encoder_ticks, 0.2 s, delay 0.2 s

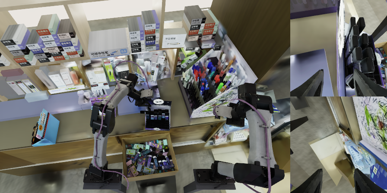R joints -11 75 89 -92 0 -86, 222 -351 283, 21 -4 -98, 95 -24 21, 40. L joints -19 127 108 -58 46 70, 409 42 151, -8 -74 -67, -100 9 3, 39. Camera -133 43 1016, 56 3 -83, 0 -100 -3
1925,2902,3059,1005,2045,1066,40,1833,3489,3274,1393,2575,2840,39

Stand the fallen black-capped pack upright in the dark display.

1925,2902,3059,1005,2045,1066,40,1831,3480,3407,1258,2563,2840,40
